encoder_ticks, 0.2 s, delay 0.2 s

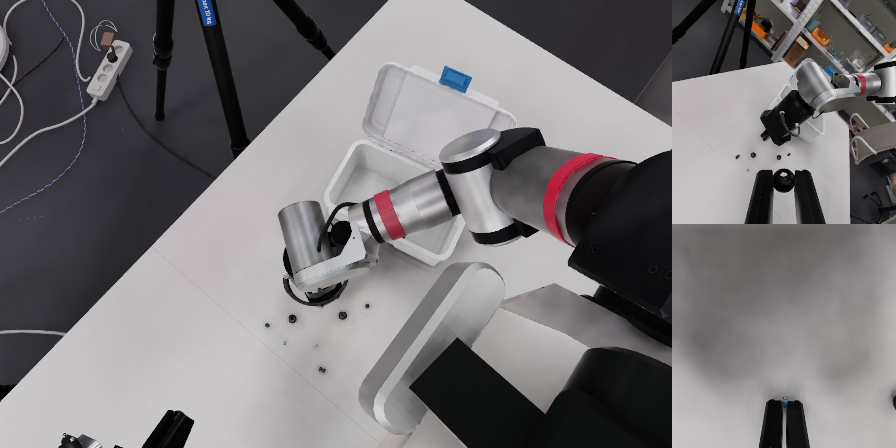R joints -48 -24 58 -70 142 -68 -105, 297 -99 12, 0 0 -100, -93 37 0, 2. L joints -9 74 -30 -102 -18 -44 -7, 276 184 272, 26 -92 -30, -69 -40 61, 14. Camera 151 19 940, 19 -24 -95, -78 -62 0
1500,1770,2712,1256,3665,1275,851,2,1945,2888,1707,882,1846,1553,1965,14

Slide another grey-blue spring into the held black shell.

1501,1757,2710,1224,3664,1255,862,1,1945,2888,1707,882,1846,1553,1965,0
